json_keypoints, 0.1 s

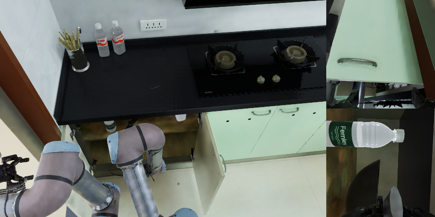R 559 38 -154, 100 -4 3, -3 1 100, 16. L 275 469 0, 33 -82 -47, 93 37 0, 87. Camera -262 -51 1083, 59 -7 -80, -11 -99 0
{"right": {"points": [439.0, 43.1, -158.3, 559.4, 37.9, -172.6, 558.3, 38.4, -136.3]}, "left": {"points": [235.7, 567.5, 56.1, 324.9, 488.8, 0.4, 225.6, 449.1, 0.0]}}

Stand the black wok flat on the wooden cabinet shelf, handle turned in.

{"right": {"points": [459.6, 45.4, -177.0, 579.7, 35.9, -178.0, 578.2, 36.5, -157.9]}, "left": {"points": [235.6, 567.6, 56.0, 325.1, 488.9, 0.4, 225.2, 449.0, 0.0]}}
